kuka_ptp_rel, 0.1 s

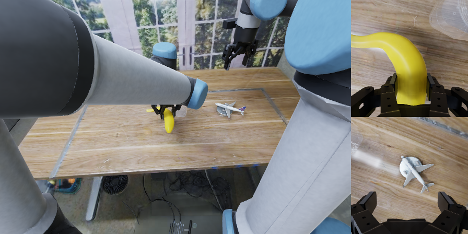R joints -192 -76 87 -101 -90 -32, 601 -241 266, 0 1 -100, 34 -94 -1, 85. L joints -216 -74 112 -127 -90 -48, 502 52 99, -1 1 -100, 21 -98 -1, 37. Camera -2 55 616, 69 -5 -72, -8 -100 -1

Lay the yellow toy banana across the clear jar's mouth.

R: GRIP(85.0)
L: PTP_REL {A1 0.11, A2 1.95, A3 -4.17, A4 2.25, A5 0.00, A6 0.11}
L: GRIP(20.2)
